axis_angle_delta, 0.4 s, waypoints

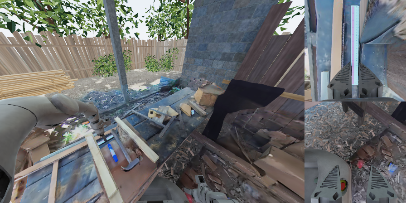R 228 -300 -177, 34 0 -94, 0 -100 0, 119. L 530 458 17, 0 0 -100, -73 -68 0, 26. Base. Camera 44 23 749, 84 -1 -54, -1 -100 1

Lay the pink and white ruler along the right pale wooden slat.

right position: 0.0 0.0 0.0
left position: 3.4 2.9 15.0; rotation: 0.13 0.34 0.93 4.9; gripper: 2.1
base: 0.0 0.0 0.0
